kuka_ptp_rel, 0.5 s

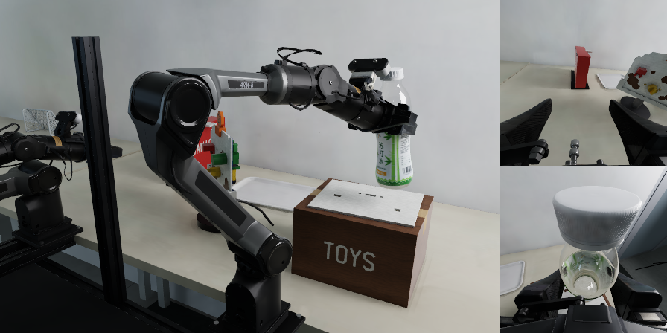R joints -18 53 -41 -14 18 10, 290 -414 317, 85 -35 -40, -35 -93 7, 68. L joints -4 1 1 4 20 -8, 178 289 185, 96 -6 -26, -4 -100 7, 100. Camera -507 -614 491, 79 52 -31, 55 -84 0

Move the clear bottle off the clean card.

R: PTP_REL {A1 -13.38, A2 -1.56, A3 7.48, A4 -4.69, A5 -9.85, A6 0.48}
R: GRIP(26.4)
